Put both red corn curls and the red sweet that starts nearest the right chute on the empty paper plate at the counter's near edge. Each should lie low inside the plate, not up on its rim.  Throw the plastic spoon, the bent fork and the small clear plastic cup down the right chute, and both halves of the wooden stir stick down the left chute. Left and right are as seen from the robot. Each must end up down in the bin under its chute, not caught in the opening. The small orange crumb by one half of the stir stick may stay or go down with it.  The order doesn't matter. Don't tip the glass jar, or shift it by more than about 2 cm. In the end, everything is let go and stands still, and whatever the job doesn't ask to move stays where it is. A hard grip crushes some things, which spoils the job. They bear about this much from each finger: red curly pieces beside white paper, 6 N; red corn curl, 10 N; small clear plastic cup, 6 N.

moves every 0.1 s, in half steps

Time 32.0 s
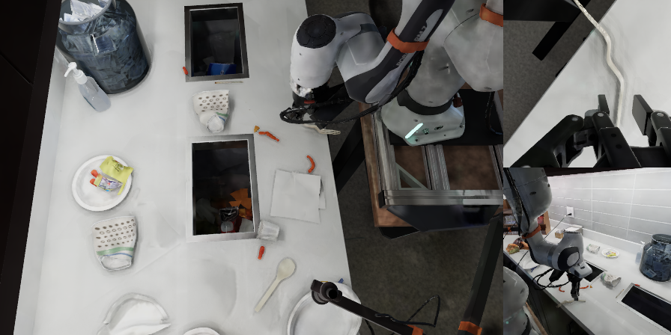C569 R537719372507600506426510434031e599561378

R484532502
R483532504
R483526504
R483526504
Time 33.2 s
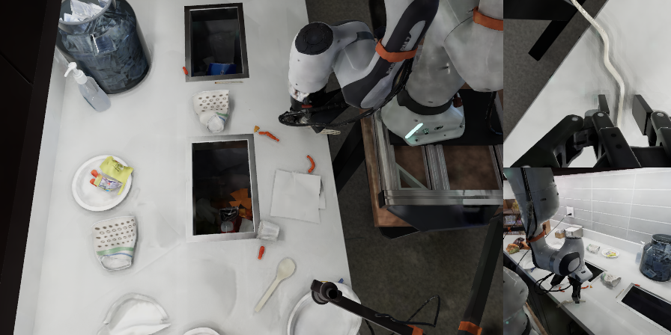C569 R536725373506600506425508435031e590562376

R493506500
hold
hold
hold
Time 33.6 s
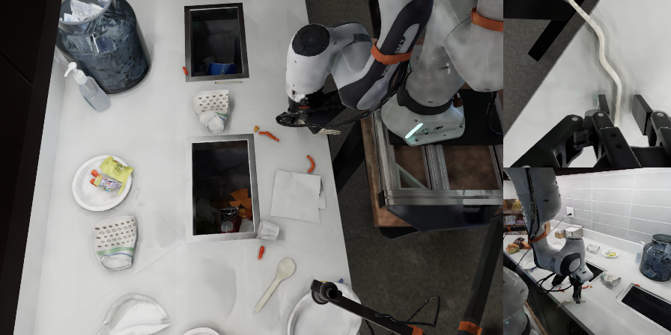C569 R535726373506600506424509436031e588563375

hold
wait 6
R503498499500500500470
R503498499500500500470
R503498499500500500472
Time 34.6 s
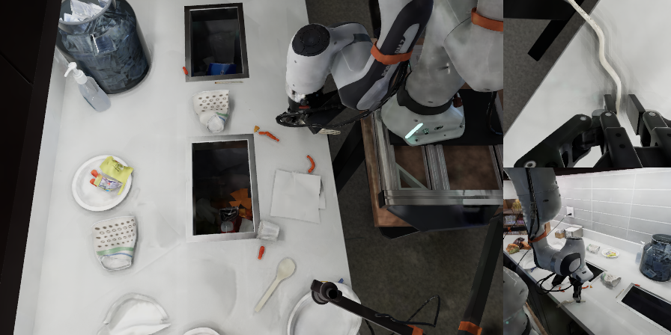C569 R535726373506600506424508435015e588563375

R503498499500500500481
R503498499500500500490
hold
hold
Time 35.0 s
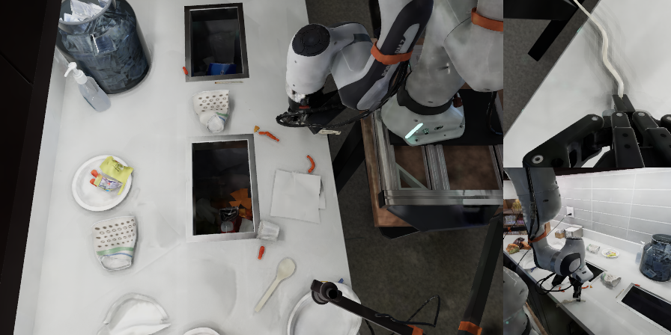C569 R535726373506600506424509435003e588563375

hold
hold
hold
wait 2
R500482500
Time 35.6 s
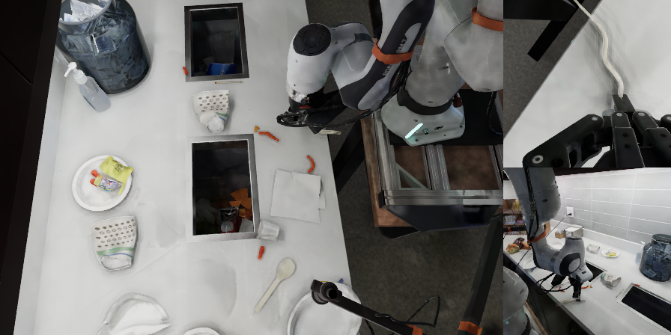C569 R535725372506600506424508435003e589563376

R500468500
R491442511
R482424520
R482434520
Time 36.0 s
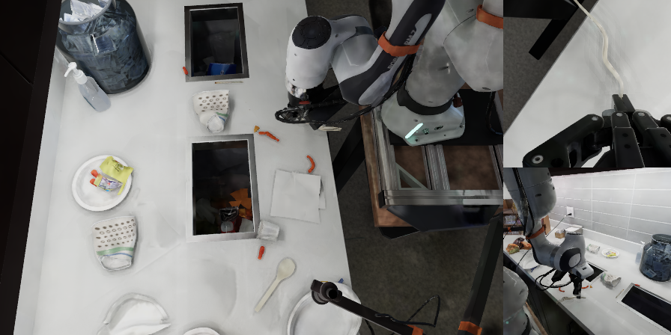C569 R534719373506600506424508435003e596561377

R486454517
R493476515
R500492512
R502500511
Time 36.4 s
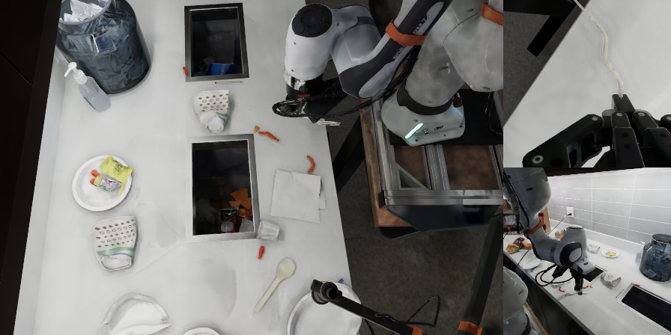C569 R532715374505600506424507435003e603560379

R502502511
R501502510
R498500506
R496500502
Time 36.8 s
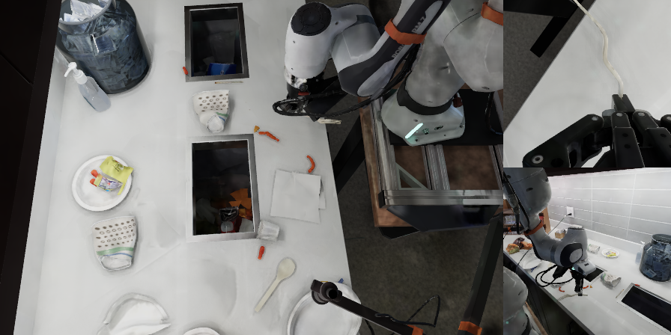C569 R533715375506600506424508435003e603560379

R494500501
R496500499
hold
hold
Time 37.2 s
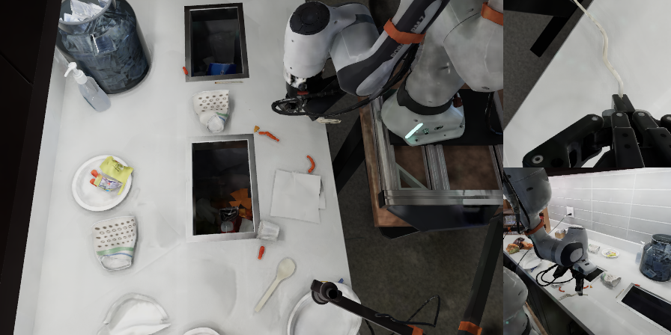C569 R533715375506600506424508435003e602560379

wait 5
R480500520500502500497
R458498542500504500497
R440496563499508502497
R447498559500506500497
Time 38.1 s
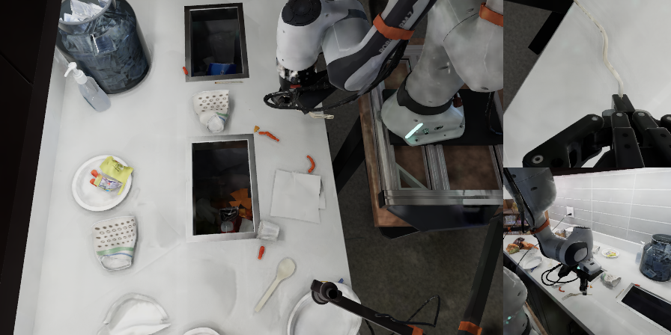C569 R527714380505600505423507437003e600561380

R447500563500508500497
R444500564500508500497
R436498568500508500497
R449500557500506500497
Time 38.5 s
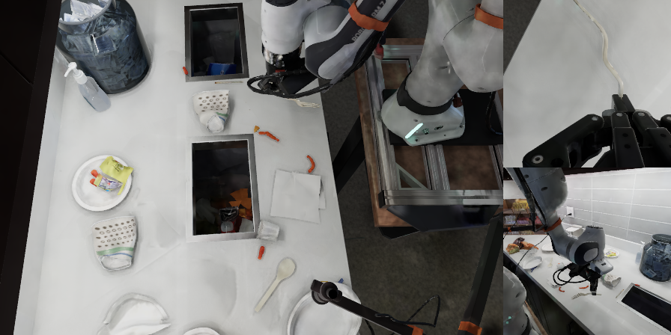C569 R519713389505600504420506440003e594562380

R446500561500506500497
R445500562500508500497
R438498570500508500497
R447500559500506500497
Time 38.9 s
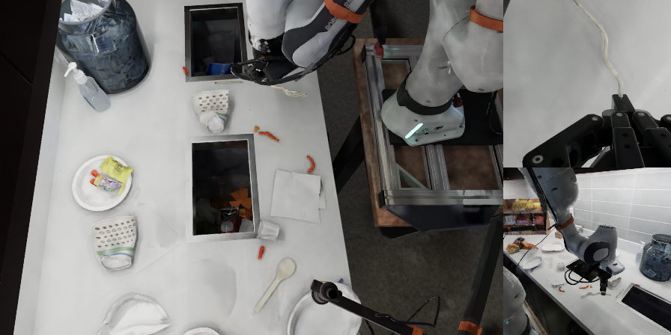C569 R512712397504600503418505443003e588563380

R446502561500506500497
R443504563500508500497
R435502570500508500497
R446502561500506500497
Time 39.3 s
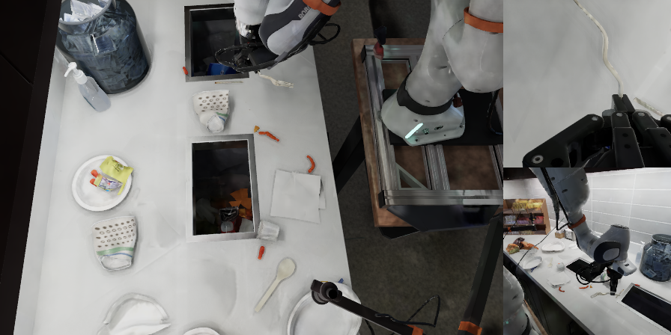C569 R504712406503600502416504446003e582565380

R444506564502506501497
R441508565500508500497
R434510572500508500497
R446508561500506500497
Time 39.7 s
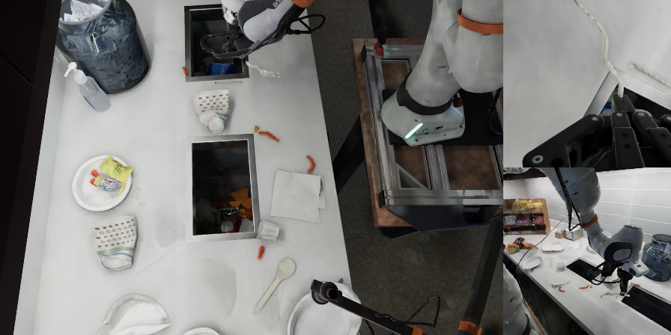C569 R496712415502600501414503449003e575568381

R444512564500508500497
R441514565500508500497
R434514572500508500497
R445512559500506500497
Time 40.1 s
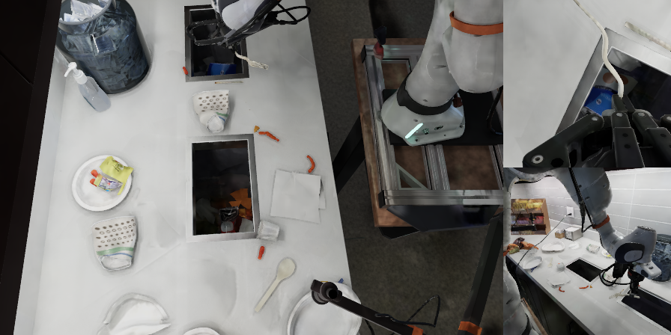C569 R488713424502600501412502453003e567572383

R442514560500508500497
R438514562500508500497
R429514569499508502497
R441512557499506502497
